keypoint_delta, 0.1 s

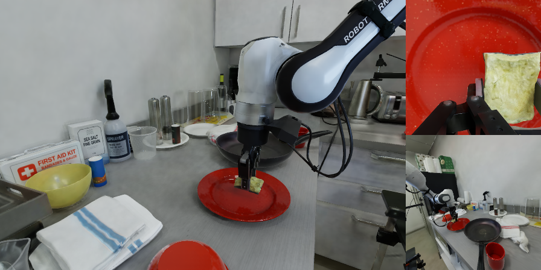R 117 294 474, -1 100 1, -47 1 -88, 46. Camera 363, 0 32 95, 100 1 0

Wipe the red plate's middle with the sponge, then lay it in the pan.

R492517532484500462522499532
